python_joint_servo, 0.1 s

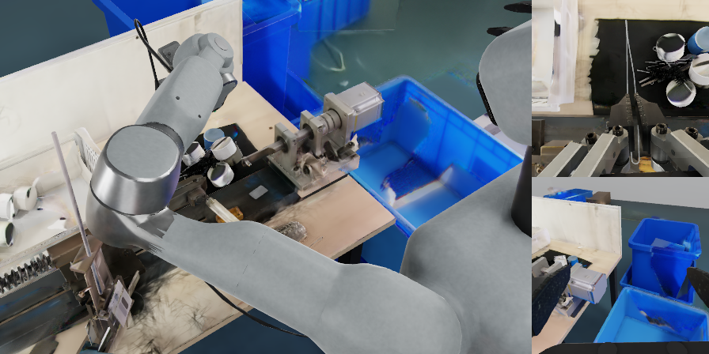R joints -115 36 107 112 67 -35 -42, 420 -457 392, 89 36 -27, 38 -93 -1, 100. L joints -46 -61 82 -79 -158 30 -58, 668 140 195, 41 3 -91, 7 -100 0, 5. Camera -205 541 1077, 56 -40 -72, -58 -81 0
right.servo_j([-2.003, 0.626, 1.876, 1.958, 1.175, -0.607, -0.725])
right.gripper.move(0.100)
left.servo_j([-0.795, -1.060, 1.434, -1.383, -2.763, 0.527, -1.018])
left.gripper.move(0.005)

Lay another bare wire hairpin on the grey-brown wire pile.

left.servo_j([-0.822, -1.000, 1.406, -1.533, -2.724, 0.541, -1.030])
left.gripper.move(0.000)
